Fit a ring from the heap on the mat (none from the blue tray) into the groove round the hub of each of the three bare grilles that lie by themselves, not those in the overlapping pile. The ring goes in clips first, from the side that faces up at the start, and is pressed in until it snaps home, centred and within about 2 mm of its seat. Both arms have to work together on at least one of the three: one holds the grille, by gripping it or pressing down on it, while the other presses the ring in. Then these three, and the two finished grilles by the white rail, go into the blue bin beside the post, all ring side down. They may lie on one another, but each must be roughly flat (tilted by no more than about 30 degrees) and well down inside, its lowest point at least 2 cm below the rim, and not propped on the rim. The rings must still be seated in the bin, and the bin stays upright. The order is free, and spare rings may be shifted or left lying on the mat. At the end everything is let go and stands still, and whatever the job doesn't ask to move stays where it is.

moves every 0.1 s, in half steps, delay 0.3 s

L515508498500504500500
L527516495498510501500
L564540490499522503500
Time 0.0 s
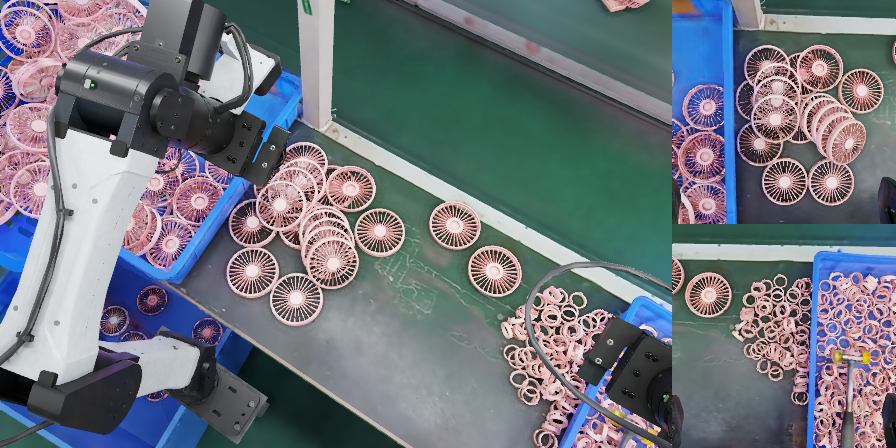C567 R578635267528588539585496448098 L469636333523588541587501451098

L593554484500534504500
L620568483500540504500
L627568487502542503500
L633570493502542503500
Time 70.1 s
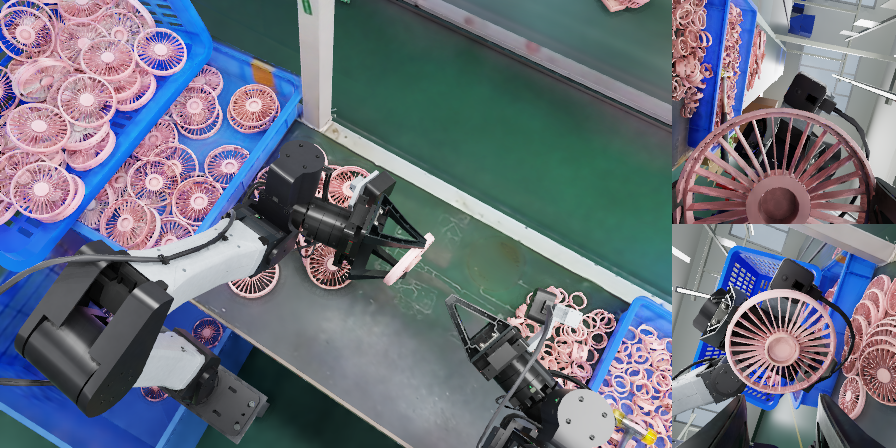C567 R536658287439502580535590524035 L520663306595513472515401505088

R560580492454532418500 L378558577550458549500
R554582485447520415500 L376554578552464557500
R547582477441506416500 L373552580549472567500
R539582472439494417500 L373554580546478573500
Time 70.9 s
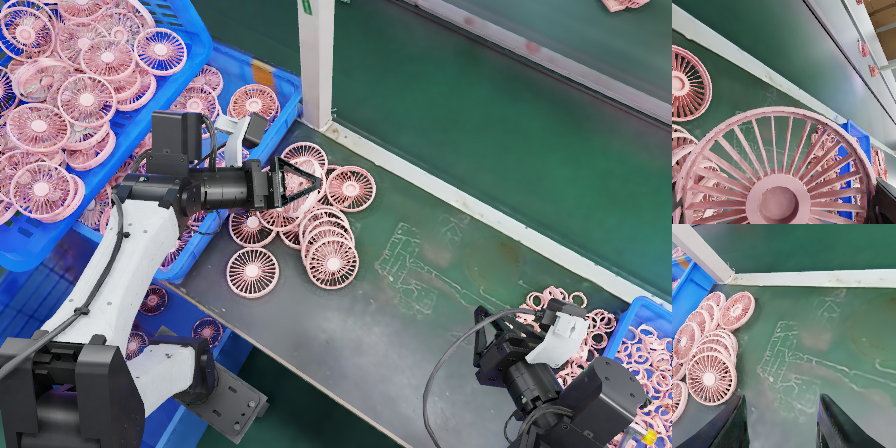C567 R550673286483558580592539491035 L480670336579552533561427470088

R538552470439456432500 L364562597505514595500
R536550470439452436500 L364564592497518593500
R536546470438448442500 L378560577488522582500
R536546470437446444500 L390556561482522571500
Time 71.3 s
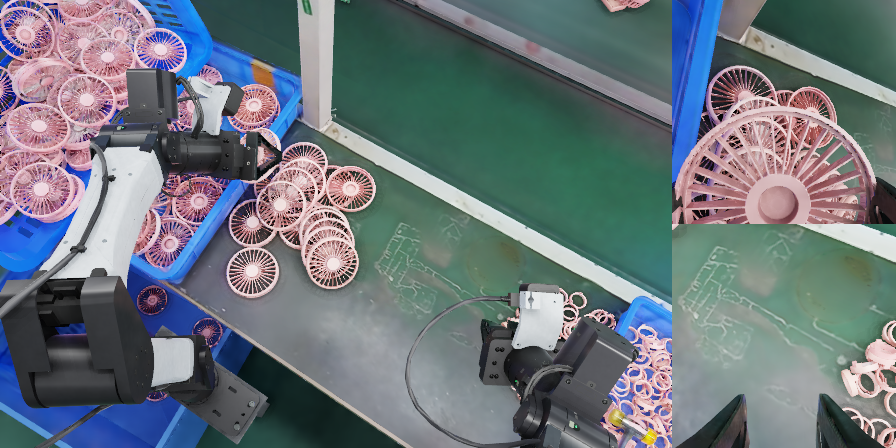C567 R554683284496582557600502503035 L461676354550576542586463464088

R534544471437440452500 L417546533479518554500
R534542471437438456500 L436536514481516542500
R532544472438438462500 L461528493482510525500
R529544471440440466500 L475522485486506515500
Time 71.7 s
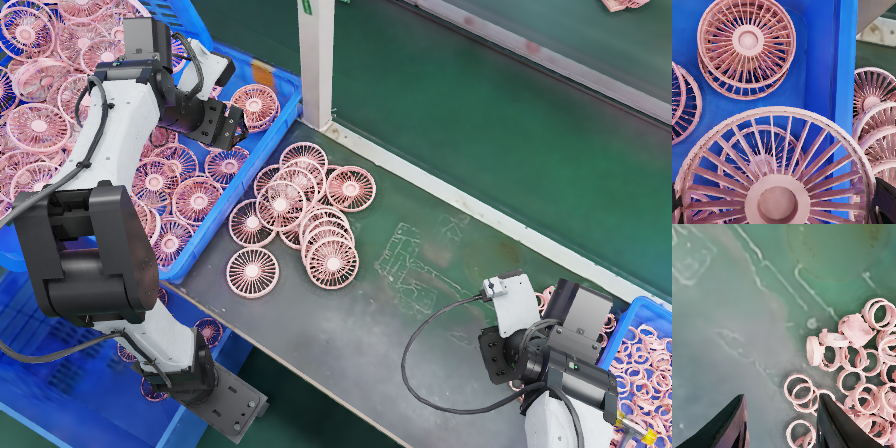C567 R559690281508595531592481533035 L446682370524590537590494456088

R525552476456458477500 L484520484488502507500
R523558480474476487500 L487518487489502504500
R520552486487490494500 L490516487489500502500
R513552490494496497500 L490516487489500502500
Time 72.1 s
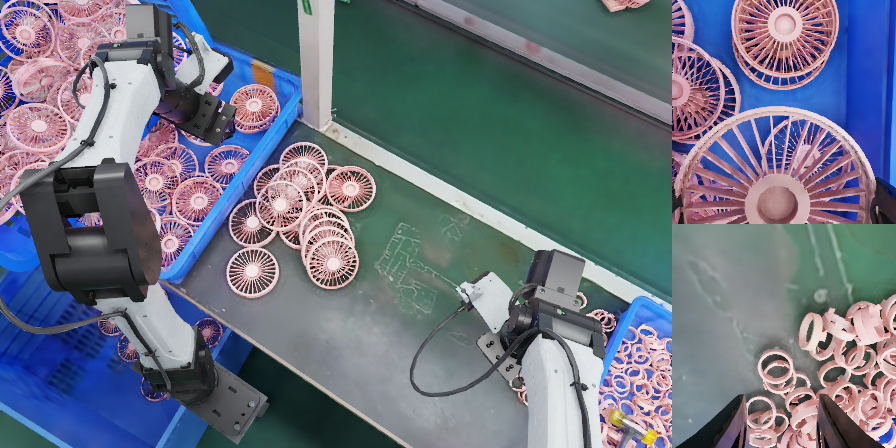C567 R564699279519598508574480564035 L442683370516593533588502453088

R509536492495498499500 L492514491491500501500
R505520492 L494510494
R502510492 L498504497
R500508488494502501500
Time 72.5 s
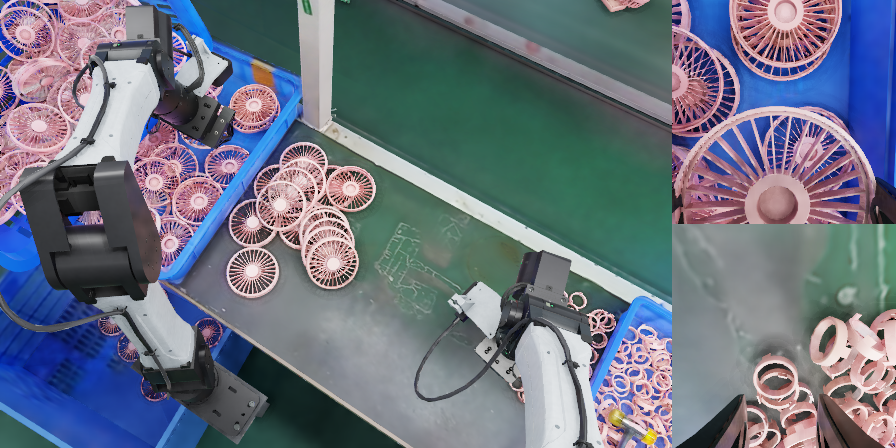C567 R566706278521598506570481569035 L441684369515594530588501452088

R501508486494504501500
R500508484492504502500
R498508485494504501500
R499508487494502501500
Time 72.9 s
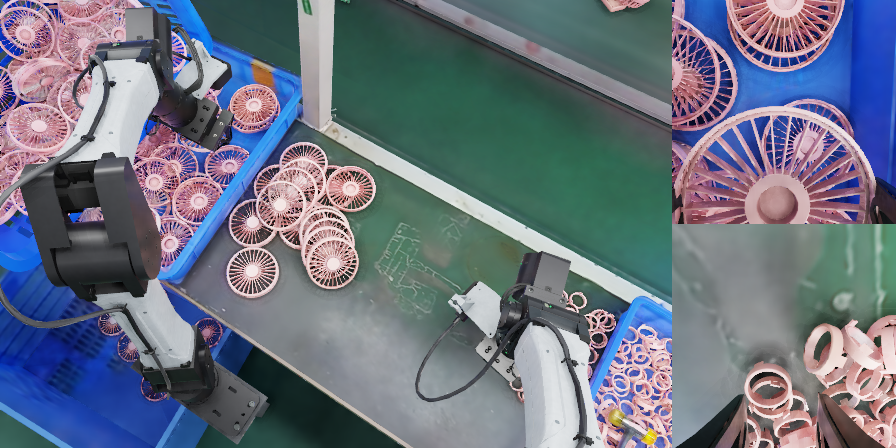C567 R566706279522597507569480569035 L441685368515595528588500452088

R498506489
R499502494
R498500497
hold
hold
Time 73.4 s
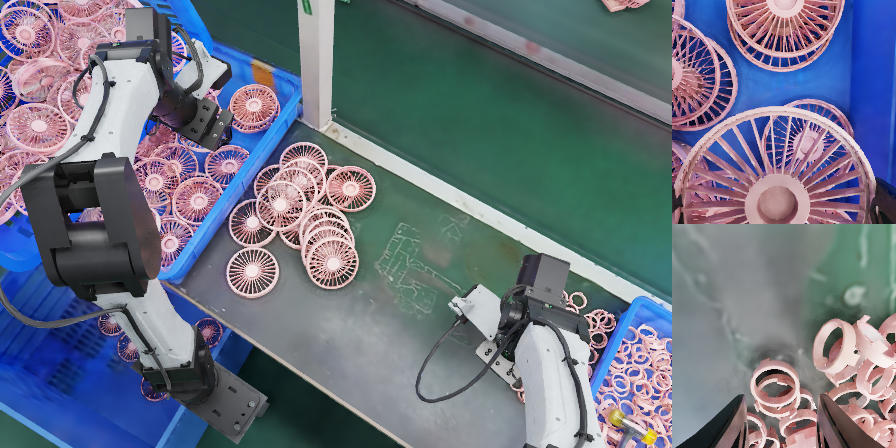C567 R566707278522598504570482569035 L441685368515595528588500452088

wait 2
R500508500504500502500 L500512504
R502516499508500502500 L502526508
R503520501508500502500 L505558513
R505516509510498501500 L508592514
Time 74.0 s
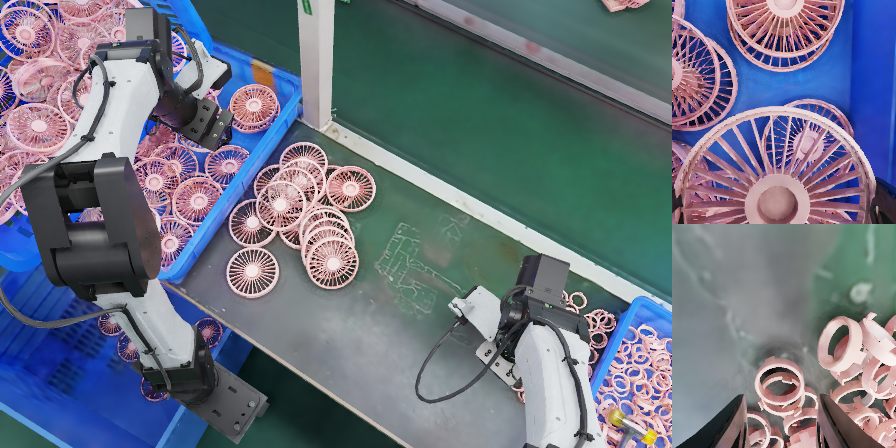C567 R566707277521598503570482569035 L441685368515595528588500452088

R505508520512496500500 L510610508
R502510520510496501500 L508606509
R500508516508496502500 L506578510
R499506514506496503500 L506558510
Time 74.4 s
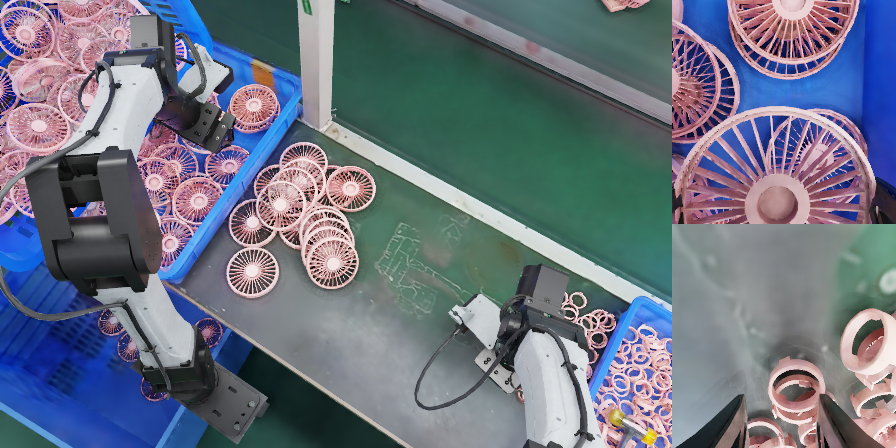C567 R567710275522598504571482568035 L441695370515595528588500452088

R498502513506496503500 L506544506
R498500513505496501500 L507540500
R497500511505496501500 L507532496
R496500509504496502500 L508526493
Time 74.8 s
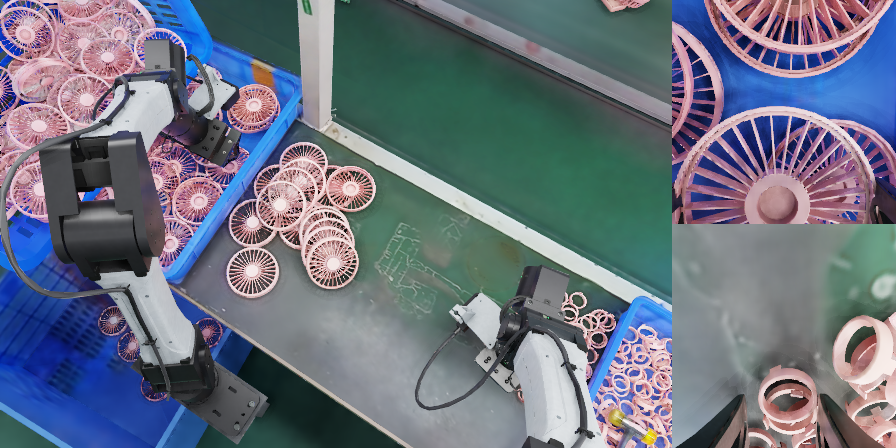C567 R567711276522597505571481567035 L441704372515594529588501452088

R497502506 L508522490
R497500506 L508522490
R499500505 L509522488
L507520489
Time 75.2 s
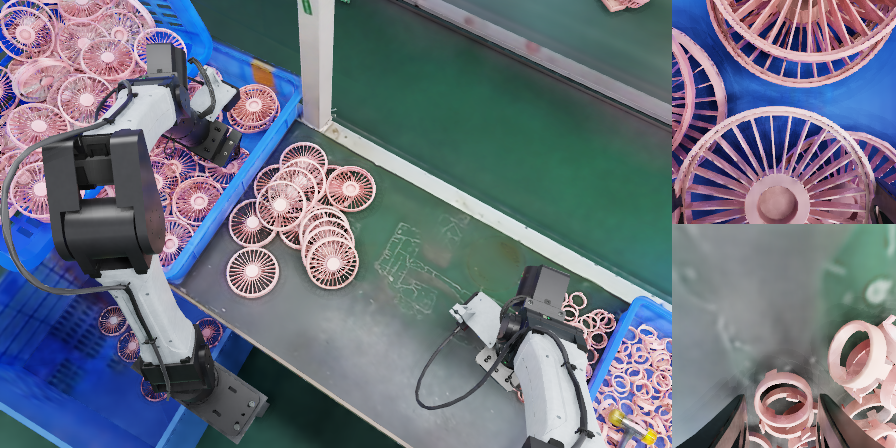C567 R567711277521597506571480568035 L441705373515594531588502452088

L504514491
L501506495
hold
hold
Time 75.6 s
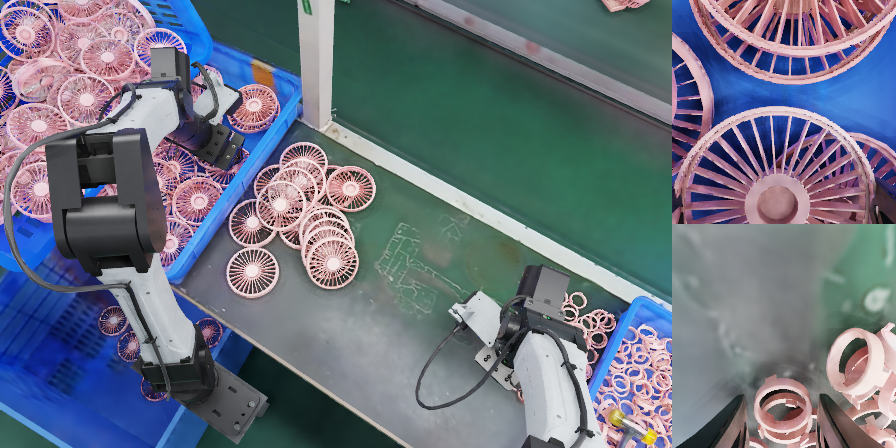C567 R567711277521598507570480568035 L442708371515595529588500452088

hold
hold
R501498502502500499485 L500498500501500502514
R501498502502500499485 L498498501503500501507
R501498502502500499491
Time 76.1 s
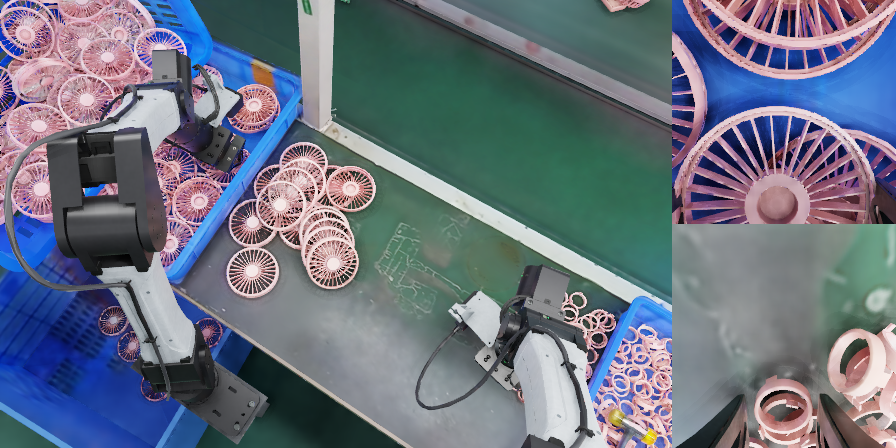C567 R567712277520598507570480568035 L442708371515595529588500452088

R500498500500500500495 L499496503
R500498500500500500495 L499494503
R500498500500500500495 L499494503
R500498500500500500505 L499494503
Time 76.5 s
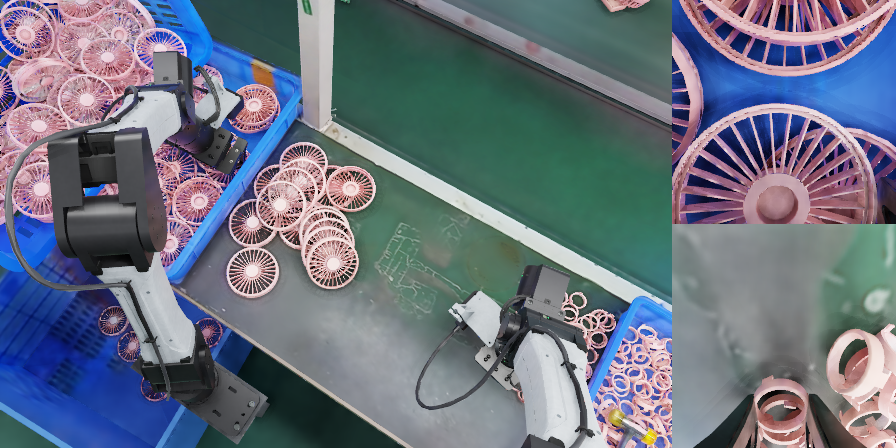C567 R567712277521598507570480568025 L442709371515595529588500452095

L498494501
R499480498 L497472499
R497462499 L497452495
R475442505 L492404482
R454426513 L489360474
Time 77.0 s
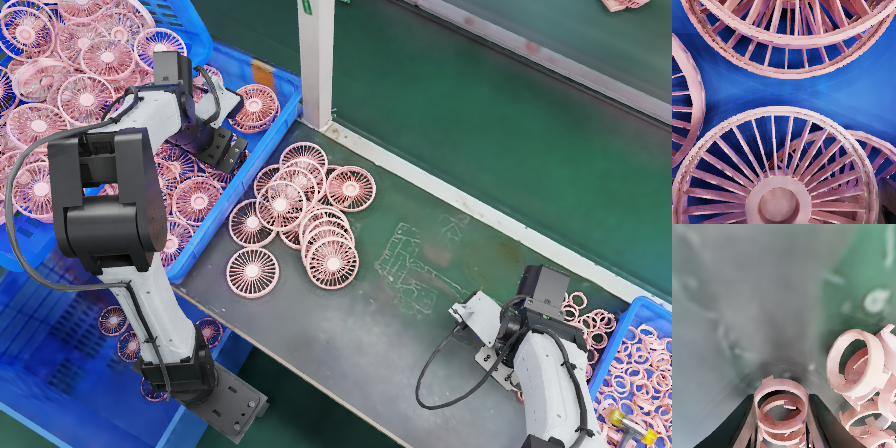C567 R567712277520598507570480568025 L442708371515595529588501452095

R410428521 L473342470506484499500
R377436524 L457346463508466498500
R360450522498514501500 L434380448504444495500
R359456521498524501500 L421406442503430494500
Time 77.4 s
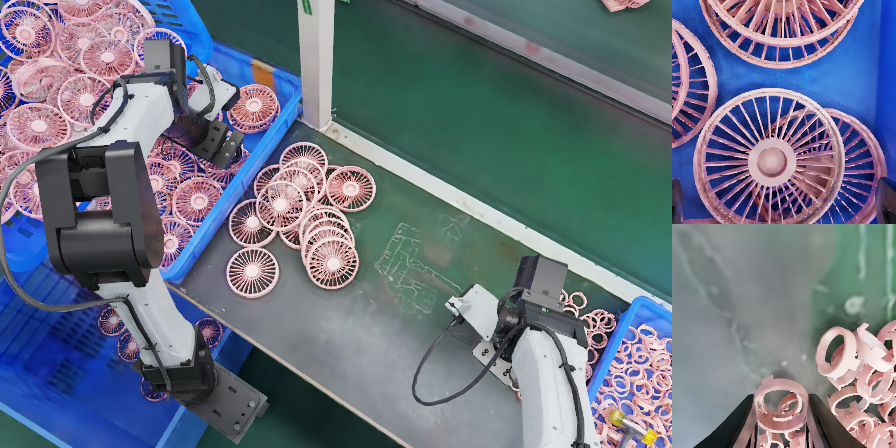C567 R561703280520598509568479570025 L441692369514594532588503453095

R364472522500546504500 L408426431503420494500
R365488524501564509500 L400438422504416495500
R364502525500576512500 L407456418502422496500
R360504527503582512500 L416468422501430497500
